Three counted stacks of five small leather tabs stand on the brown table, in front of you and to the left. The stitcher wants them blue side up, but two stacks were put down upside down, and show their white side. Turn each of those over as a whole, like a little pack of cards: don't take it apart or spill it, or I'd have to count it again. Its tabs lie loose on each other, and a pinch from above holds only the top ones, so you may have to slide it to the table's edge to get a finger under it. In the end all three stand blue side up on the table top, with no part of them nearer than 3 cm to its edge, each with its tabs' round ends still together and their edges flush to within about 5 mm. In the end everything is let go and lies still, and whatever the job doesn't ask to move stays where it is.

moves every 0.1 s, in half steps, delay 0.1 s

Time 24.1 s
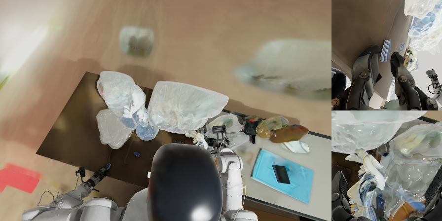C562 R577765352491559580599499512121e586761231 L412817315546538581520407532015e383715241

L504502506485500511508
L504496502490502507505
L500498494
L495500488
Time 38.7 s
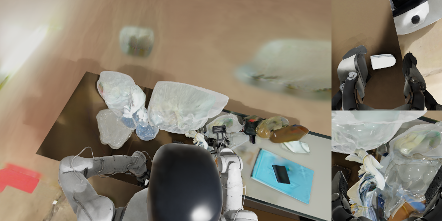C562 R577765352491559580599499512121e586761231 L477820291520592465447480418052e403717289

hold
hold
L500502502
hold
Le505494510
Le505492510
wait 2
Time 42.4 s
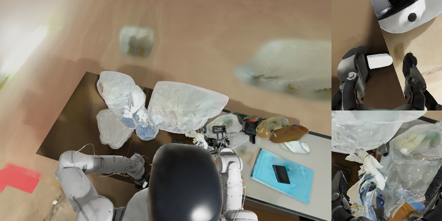C562 R577765352491559580599499512121e586761231 L474820287518592464442480421053e403711293

L498500492
L498500494
L498500496
L498500496
L498500496
hold
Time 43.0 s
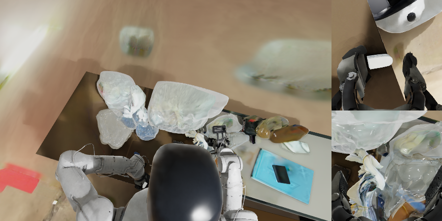C562 R577765352491559580599499512121e586761231 L474820286517592464442480421053e403711293

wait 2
L500500498
L498500496
L496500492
L495500490
L498500494e505488510
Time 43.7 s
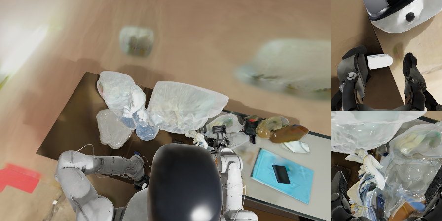C562 R577765352491559580599499512121e586761231 L473820285517591463442479421053e403711293

L498500496e507486514
L500500504
L507498510
L507498510
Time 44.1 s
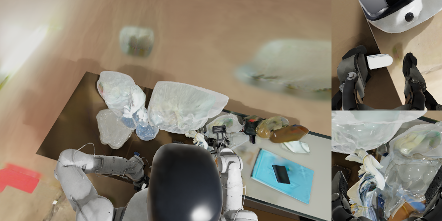C562 R577765352491559580599499512121e586761231 L473820284517591463442479421053e403709294

L504498508
L504498508
L504498508
L504498506
L504498506
L502500504
hold
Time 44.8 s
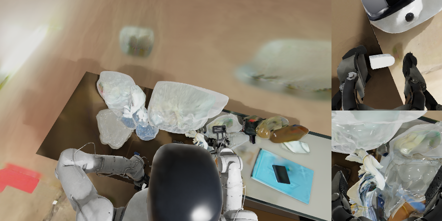C562 R577765352491559580599499512121e586761231 L473820285517591463442479421053e404709295

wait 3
L500492502
L500482502
L500474498
L498472494
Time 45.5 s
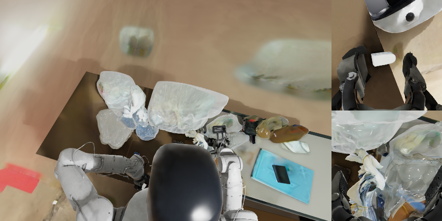C562 R577765352491559580599499512121e586761231 L473817286517592464442480421053e402708294

L491482491510502495500
L487494487521500491500e464484470
L485502477535498480500
L484502473548498473500
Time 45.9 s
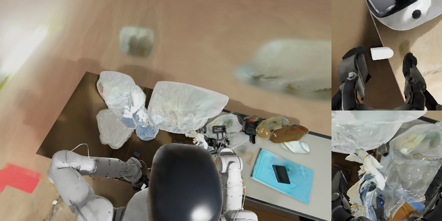C562 R577765352491559580599499512121e586761231 L472816287525595482441500420053e396705287

L482500461552496471495
L483500457552496469495
L481504457552494471495
L479506459552494471500
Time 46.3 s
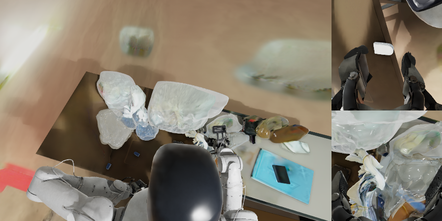C562 R577765352491559580599499512121e586761231 L471814285547585525448549430048e386706273

L480510465552496473500e499550458
L482514473554496473500e516572469
L493518482550496473500
L499524488547498477500
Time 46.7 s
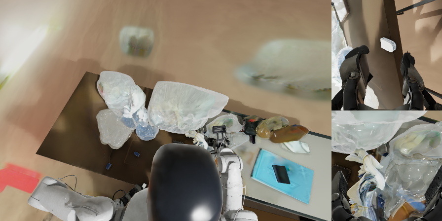C562 R577765352491559580599499512121e586761231 L469814282562554557465584458047e388717266

L502520494533498484500
L500520494519498491500
L498510498510498495500
L500506496
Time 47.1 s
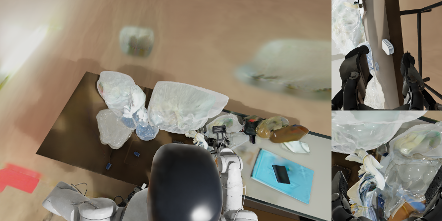C562 R577765352491559580599499512121e586761231 L469817282565537566474593473047e394728263

hold
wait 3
L502500504
L507500510
L515502515
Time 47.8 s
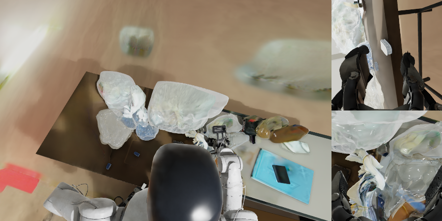C562 R577765352491559580599499512121e586761231 L470817283565537566474593473047e394729264

L521502521
L519500519
L515498513
L508498506
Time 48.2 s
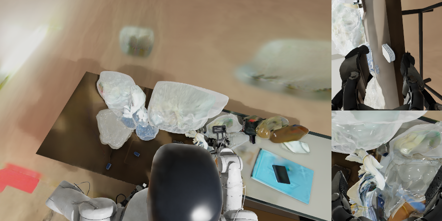C562 R577765352491559580599499512121e586761231 L473817286565537566474593473047e396730265

L504498502
L502500500500500500460
L502500500500500500460
L502500500500500500467
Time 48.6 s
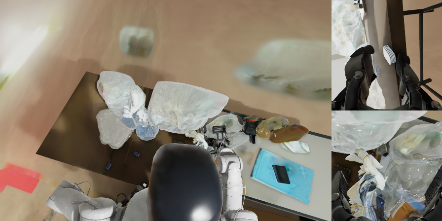C562 R577765352491559580599499512121e586761231 L473817286565537566474593474013e396730265

L500500500500500500487
L500500500500500500494
L500500500500500500494
L500500500500500500494
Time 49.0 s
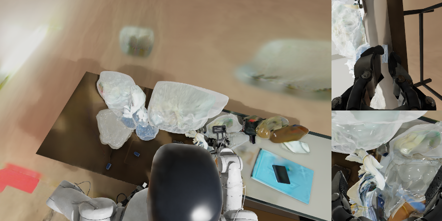C562 R577765352491559580599499512121e586761231 L473817286565537566474593474007e395729265

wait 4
L500490500
L500480500
L498478504483492485494
L498480506468482470494
L501480512453472453494
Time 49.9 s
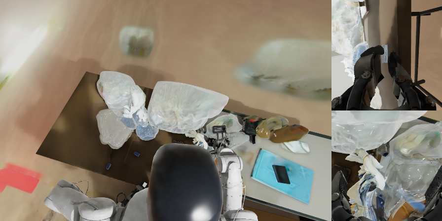C562 R577765352491559580599499512121e586761231 L473814287565538566486591461007e393727264

L501486514442466441494e469478450
L499484520440462438494
L493484520432456430494e468476438
L493478522425452422494e473474446
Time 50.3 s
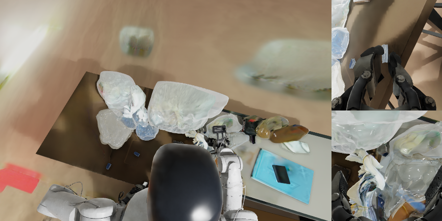C562 R577765352491559580599499512121e586761231 L474814288565541564525568431007e390724259

L494474526419446415494e475474449
L494472530416442409494e479476457
L494472534418440407494e484480465
L492478535424440410494e490490471
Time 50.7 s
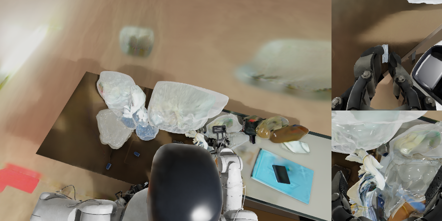C562 R577765352491559580599499512121e586761231 L475813290566542562565509424007e387721253

L492488533431446420494
L493500522440456434494
L493508516444460439494
L497510514444460439494
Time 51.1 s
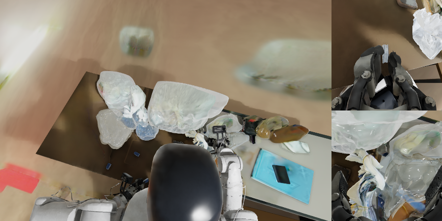C562 R577765352491559580599499512121e586761231 L475812294565537566571439465007e386721250

L497510514442460439494
L499510514444464441494
L499510514448466443494
L498508508464476460494e505510486
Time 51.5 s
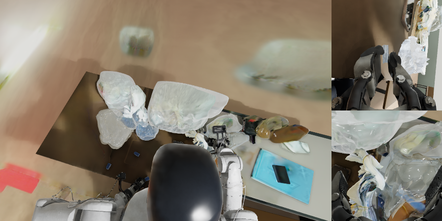C562 R577765352491559580599499512121e586761231 L475813297562537569537409516007e387723249

L498506504478484475494e503506486
L496504502489492489494
L498504498
hold
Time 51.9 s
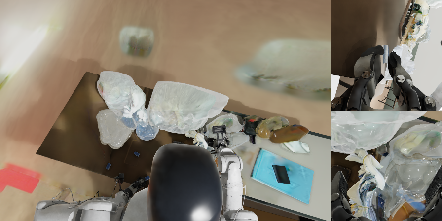C562 R577765352491559580599499512121e586761231 L476813298562537569526407527007e387724247

L496502500
L496502500
L496502500
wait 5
L500504500
L500508500
L502514500
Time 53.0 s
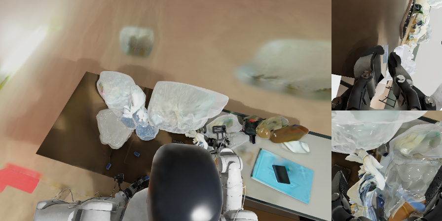C562 R577765352491559580599499512121e586761231 L474814298561538569527407527007e388724247

L504518500
L504514500
L504510500
L504506498500500500514
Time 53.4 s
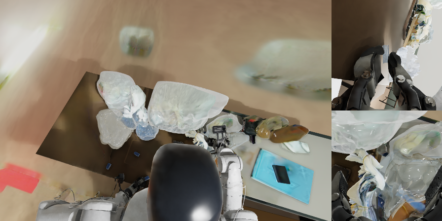C562 R577765352491559580599499512121e586761231 L475817298562537570526407526007e389726247

L502506498500500500508
hold
hold
L504498498
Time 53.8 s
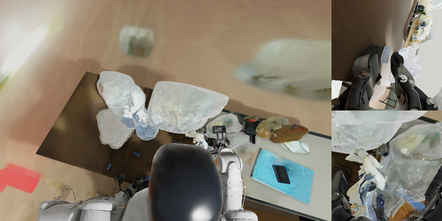C562 R577765352491559580599499512121e586761231 L475818298561537570527407526015e389726247

L504498498
L506500502492500506508
L508502504485500513508
L502496502491500509505
L496498496
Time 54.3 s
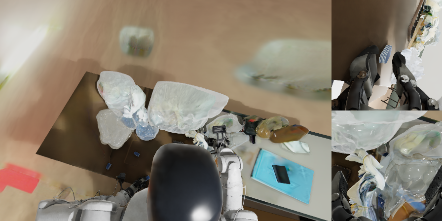C562 R577765352491559580599499512121e586761231 L476818299559545567532411532022e388725248

L489500491
L487500487
L489500489
L491500491
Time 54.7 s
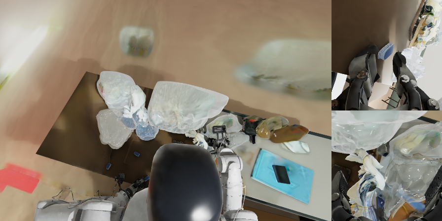C562 R577765352491559580599499512121e586761231 L474818297559545567532411532022e387724248

L494500492
L496500496
hold
hold
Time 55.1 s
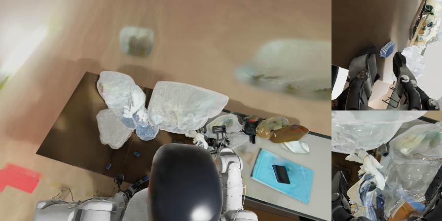C562 R577765352491559580599499512121e586761231 L473818296559545567532411532022e387722247

L496490496500500500507
L496482494500500500507
L492466493500500500514
L487456491500500500511
L477454489500500500513
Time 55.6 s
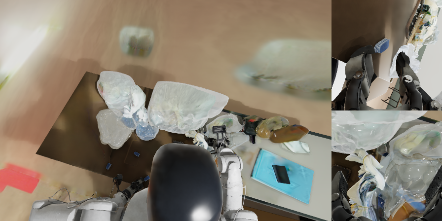C562 R577765352491559580599499512121e586761231 L471812295559545567532411532037e384717247

L473454490500500500508
L467450490500500500512
L463446490500500500509
L461444490500500500513
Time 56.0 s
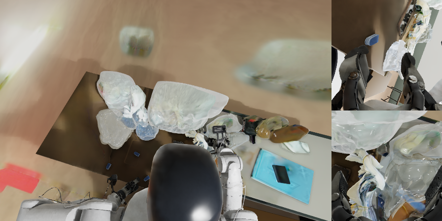C562 R577765352491559580599499512121e586761231 L465801293559545567532411532052e380706247

L461444490498500500509
L463448490498500500512
L467452490500500500508
L478466493500500500506
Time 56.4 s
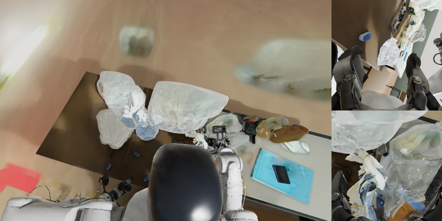C562 R577765352491559580599499512121e586761231 L457791291559545567532411532067e377693248

L486478495
L496490498
hold
hold
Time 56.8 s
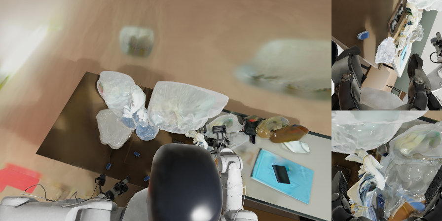C562 R577765352491559580599499512121e586761231 L455788291559545567532411532069e377688248

hold
hold
hold
hold
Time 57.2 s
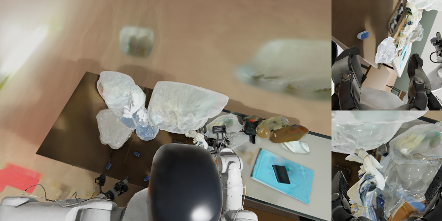C562 R577765352491559580599499512121e586761231 L455788291559545567532411532069e377688248

hold
hold
hold
hold
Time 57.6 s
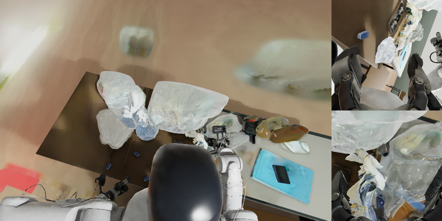C562 R577765352491559580599499512121e586761231 L455788291559545567532411532069e377688248

hold
hold
hold
hold
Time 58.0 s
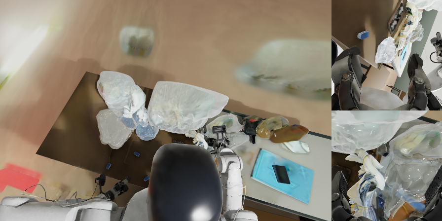C562 R577765352491559580599499512121e586761231 L455788291559545567532411532069e377688248

done
